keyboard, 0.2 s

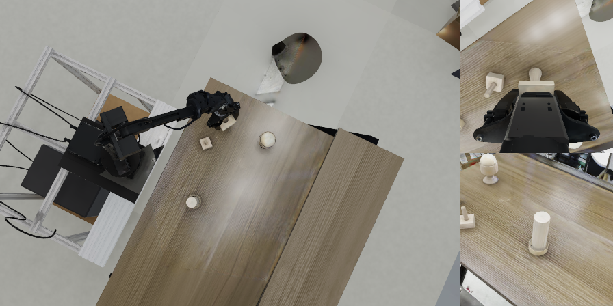R -13 1295 214, 9 99 -12, 83 -1 56, 45. Camera 1374, 0 100 9, 100 0 0

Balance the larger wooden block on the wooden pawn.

> f5 x45
